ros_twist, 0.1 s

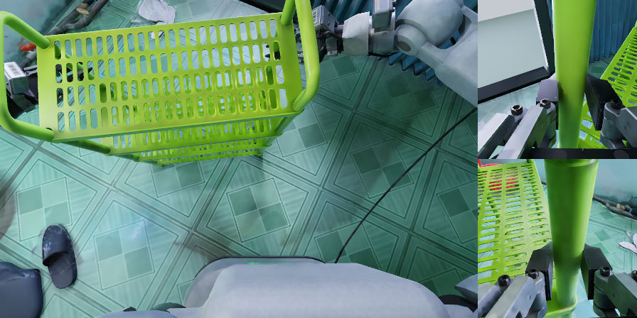R 549 25 605, 17 88 -44, 98 -11 17, 22. L 507 442 614, 64 -75 -18, -77 -62 -14, 22. Camera 159 103 1103, 26 0 -97, -1 -100 0

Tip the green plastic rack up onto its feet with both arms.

right_twist: {linear: {x: 0.135, y: 0.019, z: -0.025}, angular: {x: 0.01, y: 0.21, z: -0.03}}
right_gripper: {position: 0.000}
left_twist: {linear: {x: 0.136, y: 0.018, z: -0.024}, angular: {x: -0.05, y: 0.19, z: 0.01}}
left_gripper: {position: 0.000}
